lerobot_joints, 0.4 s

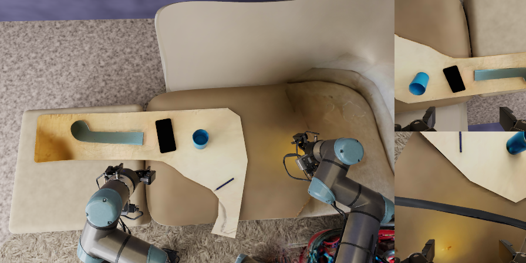R joints 68 -94 104 -107 -80 32, 523 -270 273, 19 12 -97, 78 58 22, 87. L joints 73 -126 113 -103 -81 -15, 375 319 403, 46 3 -89, -1 100 2, 88. Camera 243 96 1340, 29 3 -96, 11 -99 0
{"right_j1.pos": 67.5, "right_j2.pos": -93.7, "right_j3.pos": 103.5, "right_j4.pos": -107.3, "right_j5.pos": -79.6, "right_j6.pos": 31.9, "right_grip.pos": 100, "left_j1.pos": 73.3, "left_j2.pos": -125.6, "left_j3.pos": 112.6, "left_j4.pos": -103.1, "left_j5.pos": -81.0, "left_j6.pos": -14.8, "left_grip.pos": 100}

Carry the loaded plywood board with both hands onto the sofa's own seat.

{"right_j1.pos": 78.5, "right_j2.pos": -78.5, "right_j3.pos": 100.2, "right_j4.pos": -113.0, "right_j5.pos": -84.1, "right_j6.pos": 65.7, "right_grip.pos": 100, "left_j1.pos": 73.3, "left_j2.pos": -125.6, "left_j3.pos": 112.6, "left_j4.pos": -103.1, "left_j5.pos": -81.0, "left_j6.pos": -14.8, "left_grip.pos": 100}
